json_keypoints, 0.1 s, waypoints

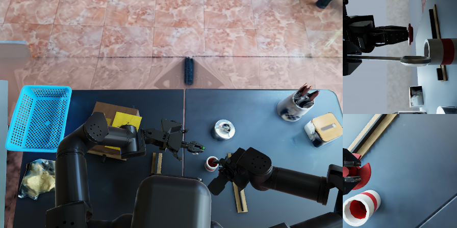R 274 -221 123, -1 1 -100, 63 78 0, 14. L 354 -105 204, -16 -98 -9, 99 -16 5, 5. Camera 40 -1 1257, 40 2 -92, 8 -100 1
{"right": {"points": [275.1, -222.2, 243.1, 263.6, -234.3, 123.1, 284.6, -208.1, 123.1]}, "left": {"points": [373.3, 12.8, 214.9, 366.6, -107.2, 204.8, 342.1, -103.2, 203.5]}}

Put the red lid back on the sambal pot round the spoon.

{"right": {"points": [260.8, -234.5, 245.1, 253.9, -241.8, 125.1, 265.3, -225.4, 125.2]}, "left": {"points": [361.5, -15.7, 215.6, 351.4, -135.3, 205.8, 331.7, -131.9, 204.9]}}
